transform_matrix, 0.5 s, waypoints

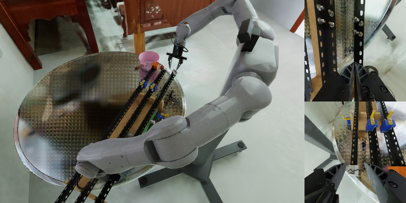R 378 -257 146, 0 52 -85, 100 1 1, 44. L 389 527 103, -1 -6 -100, -100 -2 1, 2. Camera 120 640 940, 26 -56 -78, -91 -42 0
right matrix: -0.012 1.000 0.003 0.378 0.854 0.009 0.520 -0.257 0.520 0.009 -0.854 0.146; gripper: 0.044
left matrix: 0.021 -1.000 -0.007 0.389 -0.998 -0.021 -0.057 0.527 0.057 0.009 -0.998 0.103; gripper: 0.002

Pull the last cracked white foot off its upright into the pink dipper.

right matrix: -0.001 1.000 0.001 0.373 0.819 0.000 0.573 -0.307 0.573 0.001 -0.819 0.143; gripper: 0.055
left matrix: 0.023 -1.000 -0.007 0.390 -0.998 -0.022 -0.055 0.527 0.055 0.009 -0.998 0.103; gripper: 0.000
